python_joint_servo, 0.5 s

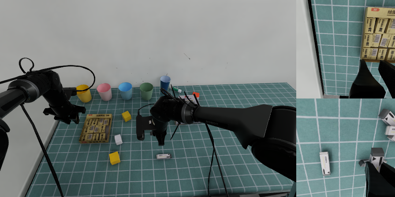R joints 48 117 -82 -8 52 -40, 300 -5 67, 15 0 -99, 99 4 15, 14. L joints 8 100 -74 1 66 5, 336 352 122, 0 1 -100, 4 -100 -1, 28. Camera 25 49 603, 66 -3 -75, -3 -100 1
right.servo_j([0.840, 2.039, -1.436, -0.140, 0.911, -0.706])
right.gripper.move(0.014)
left.servo_j([0.142, 1.739, -1.297, 0.023, 1.156, 0.085])
left.gripper.move(0.028)

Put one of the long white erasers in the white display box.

right.servo_j([0.703, 1.980, -1.320, -0.235, 0.757, -0.774])
right.gripper.move(0.007)
left.gripper.move(0.027)
